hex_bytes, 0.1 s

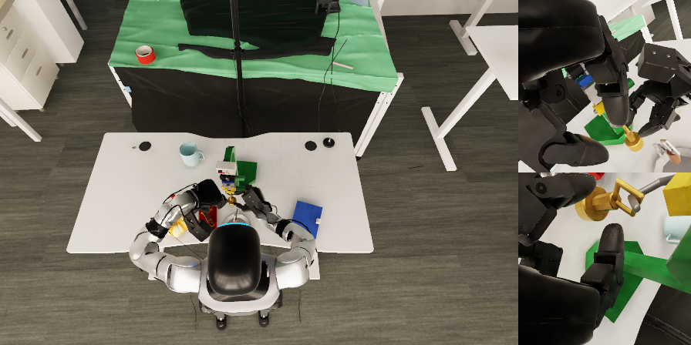R -91 1057 499, -93 37 8, 8 -1 100, 33, tips 2 61 132, 1 104 127, -44 44 62. L -156 920 403, -7 98 20, -94 0 -35, 22, tips 17 -66 129, 16 -92 132, -33 -36 59. Camera 1157, 0 86 50, 100 0 0

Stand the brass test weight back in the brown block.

7F57FC8377F780380A9BF800800800800800800800800800800800800800800800B45800800800800800800800800800
